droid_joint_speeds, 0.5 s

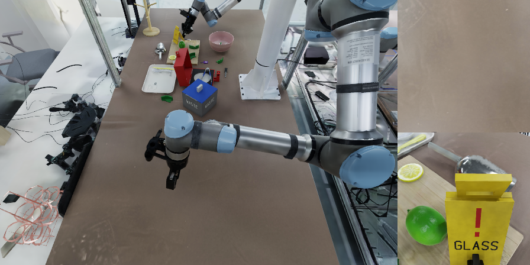R joints 57 -87 73 -6 116 25, 559 -546 67, 46 38 -80, 64 -77 0, 9. L joints -92 -84 -104 -90 -133 7, 475 804 275, 11 5 -99, -21 -97 -7, 87. Camera 377 1125 1005, 2 -58 -81, -100 -3 0

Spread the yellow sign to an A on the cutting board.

[-0.04, 0.02, -0.08, 0.12, -0.07, 0.04, 1.00, 0.00, 0.00, 0.00, 0.00, 0.00, 0.00, 0.01]
